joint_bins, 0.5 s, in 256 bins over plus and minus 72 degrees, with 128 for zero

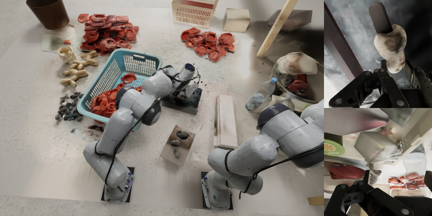R joints -36 3 -28 -123 58 129 -106, 375 -787 280, 69 3 -72, -5 100 -1, 88. L joints -39 38 7 -91 10 129 -95, 609 -48 93, 13 16 -98, -81 59 -1, 33. Camera -199 13 1167, 53 4 -85, 6 -100 -1

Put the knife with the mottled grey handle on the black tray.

128 128 128 128 128 128 128 255 128 128 128 127 128 128 128 149
